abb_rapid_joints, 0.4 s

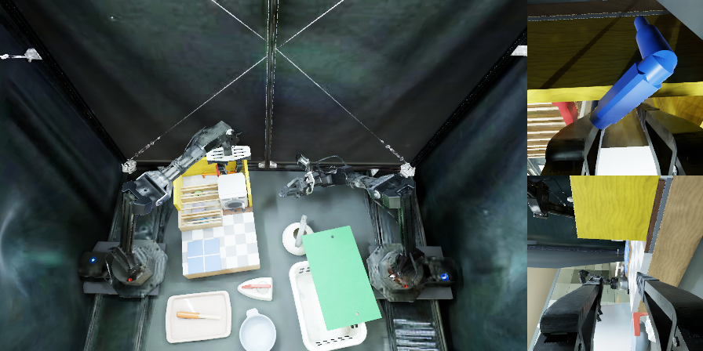R joints -59 34 20 103 83 -59, 259 -55 139, -30 95 2, 7 4 -100, 32. L joints 49 29 -28 -9 96 -52, 316 134 172, -20 -4 -98, 15 -99 1, 28. Camera -218 11 1244, 44 0 -90, 2 -100 0
T_ROB_R: MoveAbsJ [-59.0,33.6,20.2,102.7,82.7,-59.4], vmax, fine, tool0;
T_ROB_R: g_MoveTo 31.7;
T_ROB_L: MoveAbsJ [48.6,29.0,-28.0,-9.1,95.8,-52.1], vmax, fine, tool0;
T_ROB_L: g_MoveTo 27.9;

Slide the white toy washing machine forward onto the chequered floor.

T_ROB_R: MoveAbsJ [-56.2,37.8,21.1,111.7,77.8,-62.0], vmax, fine, tool0;
T_ROB_R: g_MoveTo 30.7;
T_ROB_L: MoveAbsJ [48.9,29.1,-28.2,-9.3,96.4,-52.0], vmax, fine, tool0;
T_ROB_L: g_MoveTo 28.6;
